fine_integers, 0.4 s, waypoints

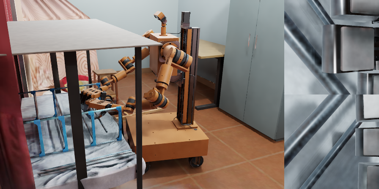R 614 77 93, -1 0 -100, -100 -3 1, 35, tips -136 -54 129, -133 -94 129, -113 -124 126, -89 -148 114. L 589 210 88, -2 1 -100, 95 32 -1, 0, tips -138 68 119, -120 91 110, -66 83 91, -45 108 82. Base. Camera 591 2127 964, -17 -92 -34, -98 18 0
61417,7670,9321,22504,-21849,-67,3543,-13610,-5446,12868,-13300,-9444,12930,-11263,-12353,12607,-8942,-14806,11354,58894,21044,8814,-18172,-25399,70,0,-13754,6817,11935,-12047,9080,10971,-6629,8337,9133,-4525,10826,8160,0,0,0

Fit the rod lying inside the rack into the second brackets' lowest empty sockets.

60379,8305,14072,22667,-21737,-202,3477,-13616,-5452,12860,-13213,-9376,12922,-11280,-12368,12609,-8942,-14806,11354,58895,21052,8805,-18171,-25398,65,0,-13822,6822,11904,-12079,9115,10995,-6693,8403,9149,-4532,10833,8159,0,0,1
